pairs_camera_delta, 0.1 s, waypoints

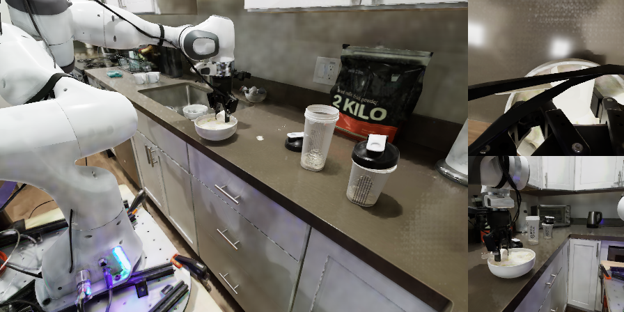R -46 -150 934, -2 86 52, 78 33 -53, 45. Camera 408, 0 -86 -50

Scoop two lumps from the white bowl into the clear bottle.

position x=-12 y=+1 z=-20 rotation rx=+11.7 ry=+4.2 rz=-9.3 grip=-40
